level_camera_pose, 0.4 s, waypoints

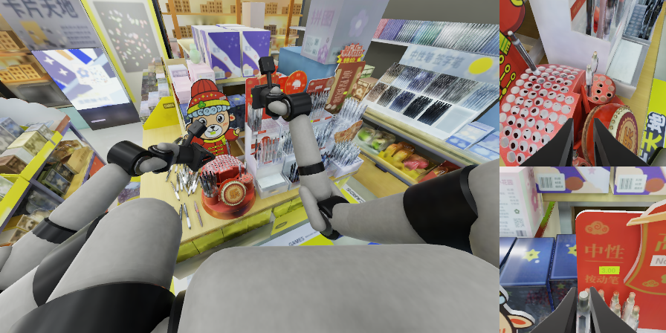R 23 220 607, -42 19 89, 91 0 43, 9. L -131 373 424, 59 56 58, 70 0 -72, 14. Base. Camera 676, 1 71 71, 100 -2 0
R506555402458519589591500543009 L467593356559556558570500428014 B500500500

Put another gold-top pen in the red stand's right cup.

R506552387458521588590500543000 L467593356559556559571500429015
